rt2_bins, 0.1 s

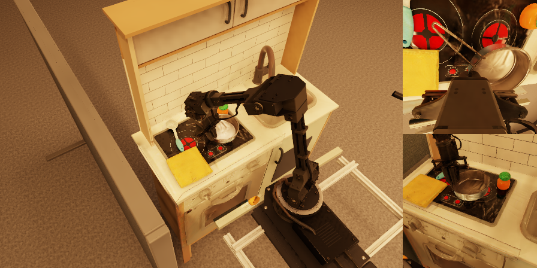R 288 71 119, -16 -30 -94, 18 -94 27, 6. Camera -172 385 853, 52 -31 -79, -52 -86 0

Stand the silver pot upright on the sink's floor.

0 129 128 128 128 128 128 255
